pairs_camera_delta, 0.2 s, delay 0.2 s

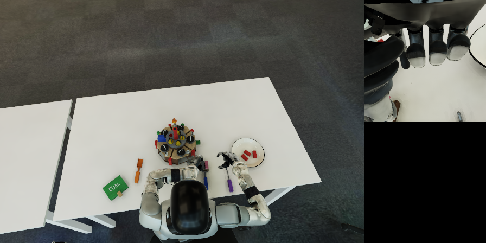R 198 216 1112, -49 49 72, 1 83 -56, 51, tips -16 -65 138, -17 -130 135, 2 -82 86, 16 -84 82, 28 -86 76. L 107 237 1142, 63 41 66, -5 -83 56, 38, tips 14 72 137, 12 123 135, 17 82 84, 30 83 78, 44 87 71. Camera 1121, -2 -56 -83

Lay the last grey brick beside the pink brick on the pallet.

R: position x=+0 y=+0 z=+0 rotation rx=-0.1 ry=+0.0 rz=+0.0 grip=+3 thumb thumb_x=+0 thumb_y=-1 thumb_z=+0 index index_x=+0 index_y=+1 index_z=+0 middle middle_x=+0 middle_y=+0 middle_z=+0 ring ring_x=+0 ring_y=+0 ring_z=+0 | L: position x=+0 y=+0 z=+0 grip=+16 thumb thumb_x=-1 thumb_y=-6 thumb_z=+1 index index_x=-1 index_y=+6 index_z=+0 ring ring_x=+0 ring_y=+0 ring_z=+0
